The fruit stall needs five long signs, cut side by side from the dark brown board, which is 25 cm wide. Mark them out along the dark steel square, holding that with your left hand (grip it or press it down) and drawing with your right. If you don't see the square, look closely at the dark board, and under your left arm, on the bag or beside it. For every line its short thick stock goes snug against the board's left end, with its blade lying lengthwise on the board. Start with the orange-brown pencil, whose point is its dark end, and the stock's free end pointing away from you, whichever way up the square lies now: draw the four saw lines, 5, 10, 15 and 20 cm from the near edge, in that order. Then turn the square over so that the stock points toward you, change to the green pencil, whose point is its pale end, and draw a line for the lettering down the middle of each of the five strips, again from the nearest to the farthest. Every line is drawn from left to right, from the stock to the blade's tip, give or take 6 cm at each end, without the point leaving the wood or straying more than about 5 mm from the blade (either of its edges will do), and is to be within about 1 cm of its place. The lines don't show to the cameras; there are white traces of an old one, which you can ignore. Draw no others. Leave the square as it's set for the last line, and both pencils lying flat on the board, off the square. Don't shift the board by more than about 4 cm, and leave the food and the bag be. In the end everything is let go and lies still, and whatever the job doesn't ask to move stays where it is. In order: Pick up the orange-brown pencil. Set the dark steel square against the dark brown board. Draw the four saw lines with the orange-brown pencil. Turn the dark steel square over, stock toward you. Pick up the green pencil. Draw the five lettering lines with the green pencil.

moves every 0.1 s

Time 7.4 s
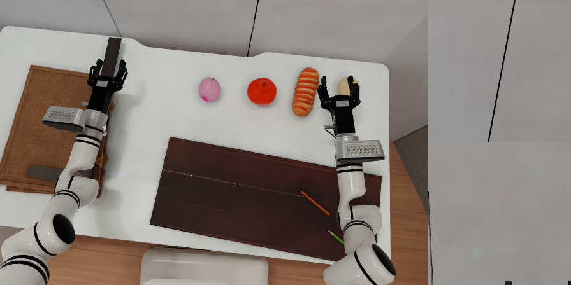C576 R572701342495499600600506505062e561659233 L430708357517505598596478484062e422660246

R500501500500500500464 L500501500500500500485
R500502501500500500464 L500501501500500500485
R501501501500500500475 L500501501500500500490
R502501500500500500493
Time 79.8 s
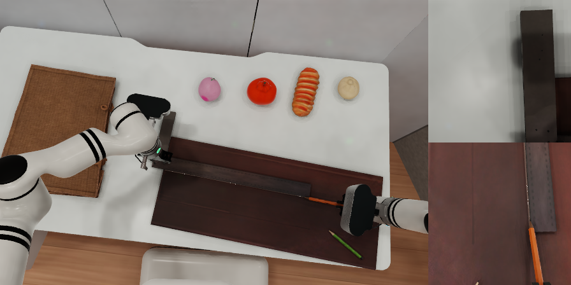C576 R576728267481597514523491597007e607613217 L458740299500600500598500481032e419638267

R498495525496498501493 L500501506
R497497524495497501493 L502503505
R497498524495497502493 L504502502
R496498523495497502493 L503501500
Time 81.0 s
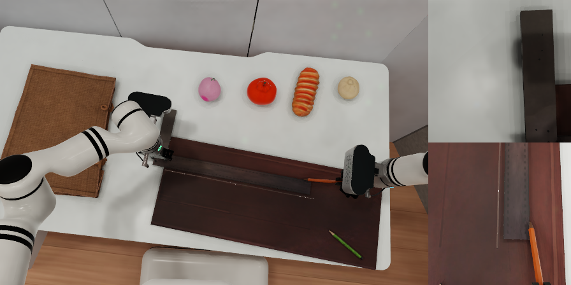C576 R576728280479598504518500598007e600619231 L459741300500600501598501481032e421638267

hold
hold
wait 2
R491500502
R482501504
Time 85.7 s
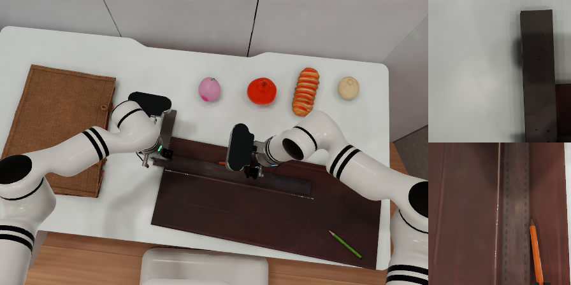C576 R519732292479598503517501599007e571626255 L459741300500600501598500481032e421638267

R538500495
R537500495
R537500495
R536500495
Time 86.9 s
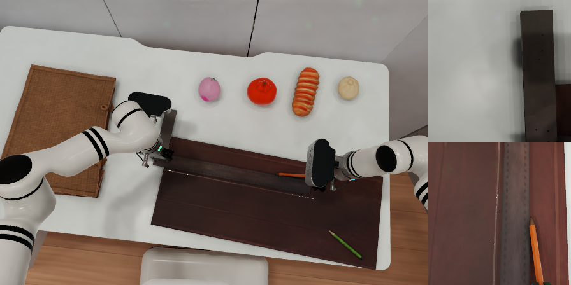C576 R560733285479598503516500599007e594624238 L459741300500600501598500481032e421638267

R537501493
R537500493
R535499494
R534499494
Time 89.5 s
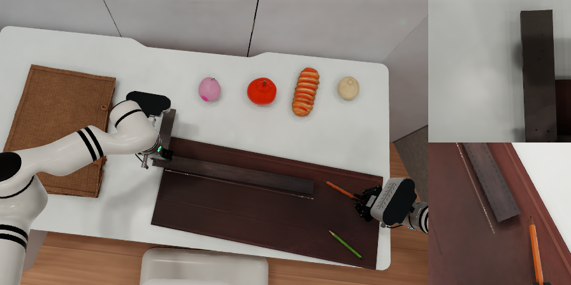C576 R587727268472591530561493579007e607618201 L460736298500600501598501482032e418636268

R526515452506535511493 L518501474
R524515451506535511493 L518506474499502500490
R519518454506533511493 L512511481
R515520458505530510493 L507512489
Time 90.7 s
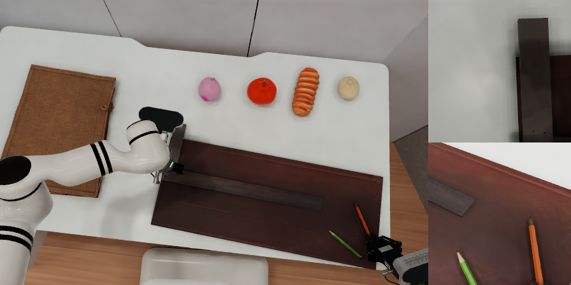C576 R598741247482581556595501530012e594633169 L467737292500600503598500481044e421638267

R500496499500500500517 L506491537507501499505
R500493498500500500510 L508494549509500499500
R503479495500500499508 L509497551510500499500
R504466492 L510497548510500499500
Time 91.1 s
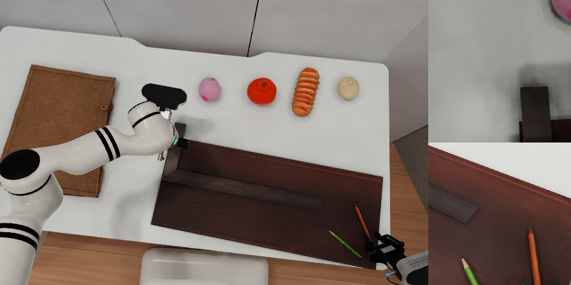C576 R597736247481580556595501530025e594631167 L469735308502599514598500480046e425636269

R505468491 L508499534507500499500
R505476491 L506499522504500499500
R500488492496496500500 L503501509
R496497492493492500500 L502501502
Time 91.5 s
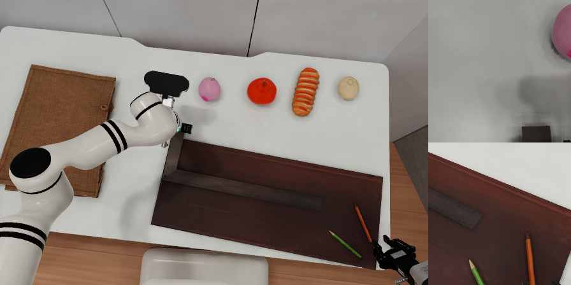C576 R598726244481581555595502531026e596620165 L472734319504598521598500481046e429635270

R490502490487483499500 L501501497
R488502488483477498500 L501501498
R491502491482476490500 L500501498
R493505493483477483500 L499501498
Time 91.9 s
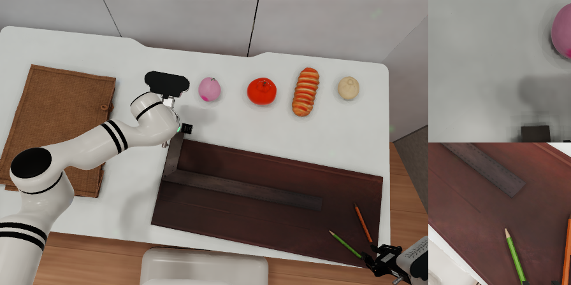C576 R590730236473594522583511554026e606610183 L472734319504598521598500481046e429635270

R493505499486477478500 L500501498
R496503505490479479500
R498500513496482484500
R498500513498485488500
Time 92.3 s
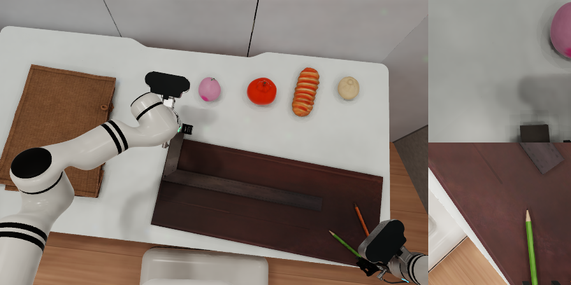C576 R589731235494600504572502570026e609604202 L472734319504598521598500481046e429635270

R496503502496490490500e499516514
R495503499497494495500e500513506
R496502500499497499500
hold
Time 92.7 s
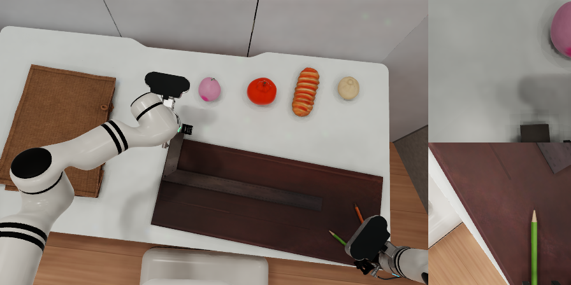C576 R588732236500600500567500574026e609607205 L472734319504598521598500481046e429635270

hold
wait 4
L500504500
L499508501
L500514501
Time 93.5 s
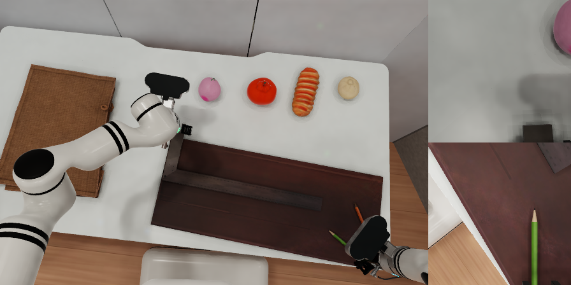C576 R588732235500600500567500574026e609608205 L471737319504598521598500481046e430636269

L500518501
L501517499
L502513499
L502507499
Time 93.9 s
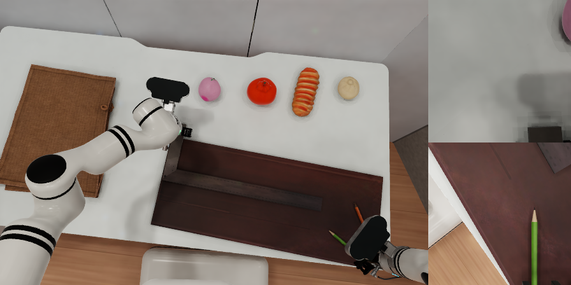C576 R588732235500600500567500574026e609608205 L471743319504598520598500481046e433639268

L502503500
L502501501501501500495
L501500501501501500495
L501500501500501500493
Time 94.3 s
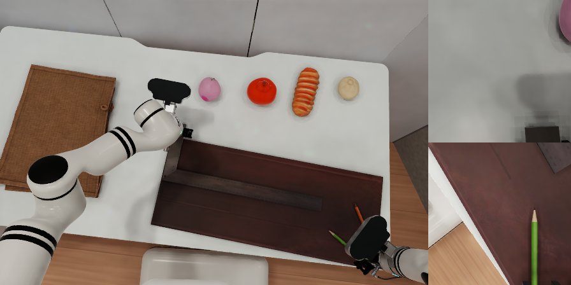C576 R588732235500600500567500574026e609608205 L472743319504598521598500480042e434639267

L499500501500500500493
L499500501500499500493
L500500501500500500493
L500500501500500500493
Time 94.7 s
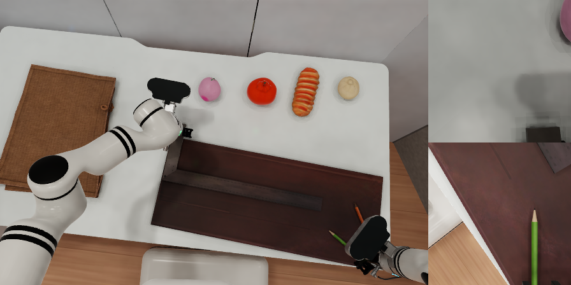C576 R588732235500600500567500574026e609608205 L472743319504598520598500480033e434639267

L500500500500500500493
L500500500500500500493
L500500500500500500495
L500500500500500500495
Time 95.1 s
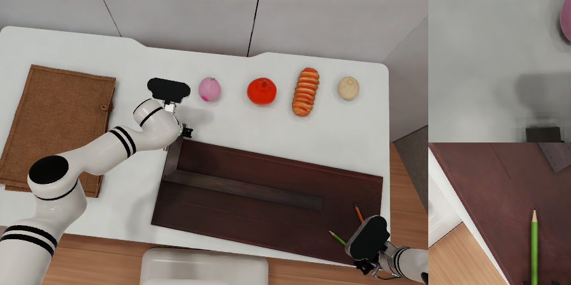C576 R588732235500600500567500574026e609608205 L472743319504598521598500480032e434639267

L500493499499500501506
L500485498497500501500
L501469496493500501500
L500457494490500501500
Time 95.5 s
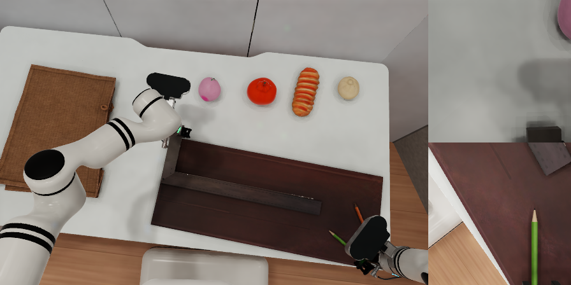C576 R588732235500600500567500574026e609608205 L471736316502599512598501480032e434635270

L500452490489500501500
L498452485489500502500
L497454478489500502500
L497456474489500502500
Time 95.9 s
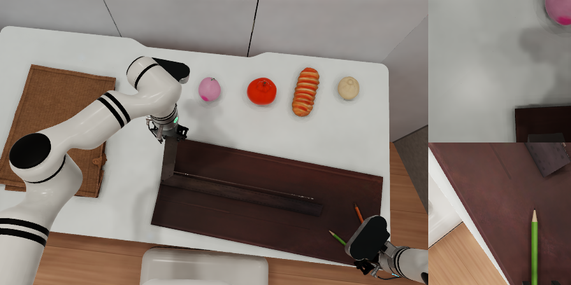C576 R588732235500600500567500574026e609608205 L469718307498600495598501480032e433626274

L496464475493500501500
L497470478497500500500
L498478487508500498500
L498484495518500497500
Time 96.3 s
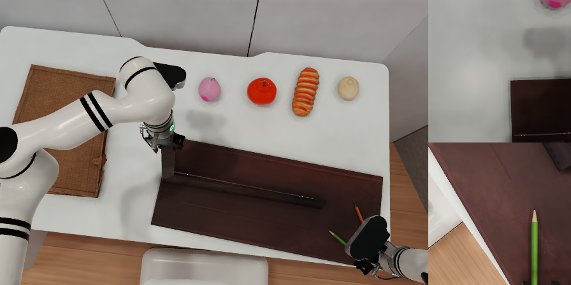C576 R588732235500600500567500574026e609608205 L468708300498600499598501482032e424622274

L497488499525502495500
L496489500529502494500
L498492500529502494500
L500495498528502495500
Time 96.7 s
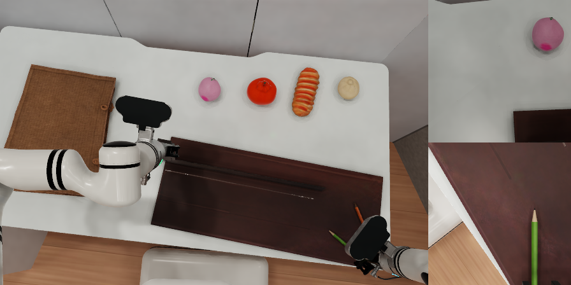C576 R588732235500600500567500574026e609608205 L467704300506592538598501482032e410625270

L502498498520502496500
L504499497513502497500
L503499499507500498500
L503499499
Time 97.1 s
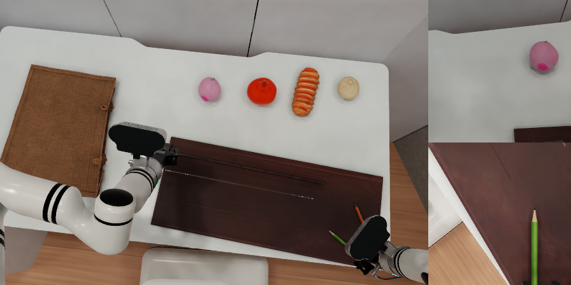C576 R588732235500600500567500574026e609608205 L467704299509585552598501481032e408631267

L502499500
L502499501
L501499501
L501499501
L501499501
L501499501
L501499500
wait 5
L500501499
L500503498
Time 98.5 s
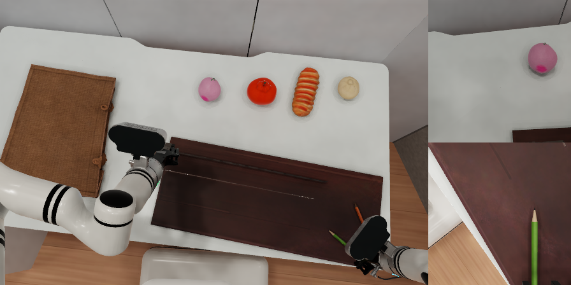C576 R588732235500600500567500574026e609608205 L467704299510584553598501481032e408631267

L500506497
L499507490496501500500
L497507484493501501500
L494507473488500502500
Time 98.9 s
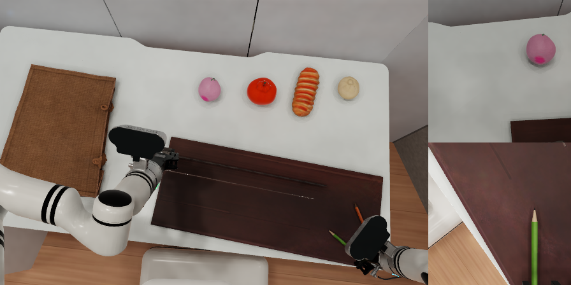C576 R588732235500600500567500574026e609608205 L467705296510587548598500480032e407631267

L493508464483500504500
L491513458481500504500
L491517458481500504500
L491524458481500504500
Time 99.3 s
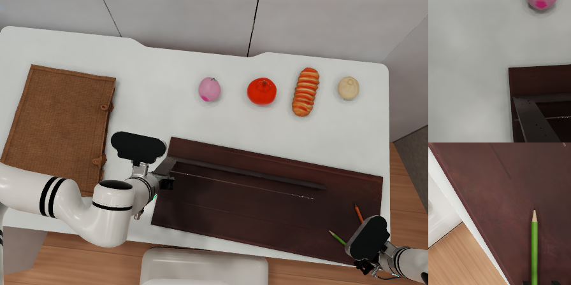C576 R588732235500600500567500574026e609608205 L464711280505597525598500480032e408630268

L492528459482500504500
L493534462484499503500
L493538465487499502500
L495540471490499501500
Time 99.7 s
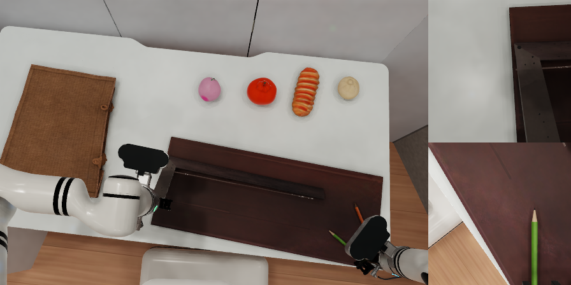C576 R588732235500600500567500574026e609608205 L461724267501600506598500480032e408635265

L496540476493500501500
L497535483496500501500
L498530487497499501500
L499523491
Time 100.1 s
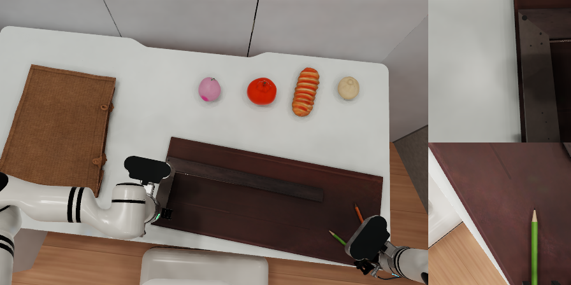C576 R588732235500600500567500574026e609608205 L460737262500600502598501480032e408642261

L499518493
L499512494
L498509495
L498505495499500500514
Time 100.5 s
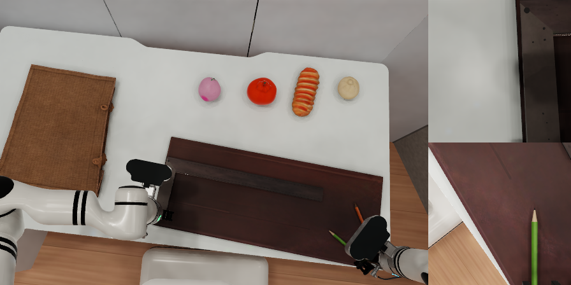C576 R588732235500600500567500574026e609608205 L460741261500600502598500480034e409644260

L498503496499500500508
L499501496499500500505
L499501497
L499501497
L499501497
L499496497
